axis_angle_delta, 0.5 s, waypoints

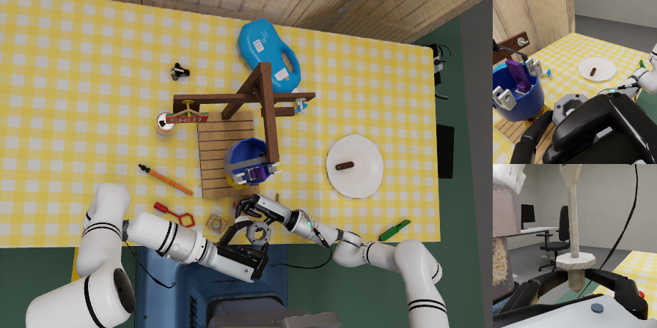R 279 47 141, -55 82 14, 83 56 -4, 16, tips -7 80 131, -5 121 138, -14 89 85, -32 88 81, -51 93 79. L 270 47 303, 55 -69 -47, -80 -60 -5, 49, tips 13 62 135, 15 131 143, 20 86 84, 37 87 77, 56 94 73. Camera 347 258 1032, 10 -25 -96, -1 -97 25

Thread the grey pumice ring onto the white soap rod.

right rotation: -0.40 -0.91 -0.12 0.1; gripper: 0.0; thumb: 0.0 -0.1 0.0; index: 0.0 -0.1 0.0
left position: 0.0 0.1 -0.7; rotation: -0.24 -0.96 0.11 11.2; gripper: 0.0; thumb: 0.0 0.0 0.0; index: 0.0 0.0 0.0
